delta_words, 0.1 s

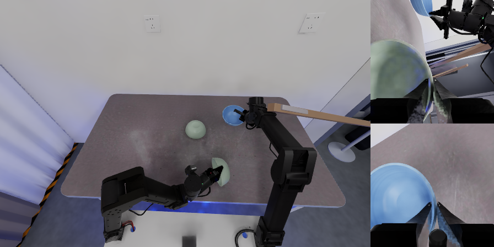R 337 648 587, 10 77 63, 86 25 -45, 7. L 158 655 297, 78 7 62, 22 -96 -17, 6. Camera 800, 0 76 65, 100 0 0

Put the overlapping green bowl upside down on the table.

R right 0 tipaway 0 close 7 L left 6 up 1 away 2 tipnear 7 ccw 9 tipright 11 close 6
